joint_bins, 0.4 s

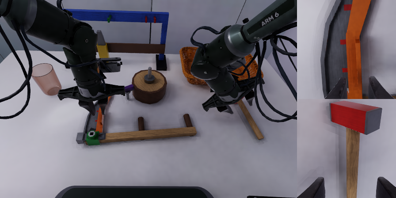R joints 29 117 -55 -45 63 57, 288 -307 64, 3 -69 -72, 5 -72 69, 49. L joints -33 109 -62 1 48 -43, 265 115 60, -3 0 -100, 12 -99 0, 21. Camera -19 -18 439, 65 -3 -76, 0 -100 3

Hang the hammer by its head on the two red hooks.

128 128 128 128 128 128 129 128 128 128 128 128 128 56
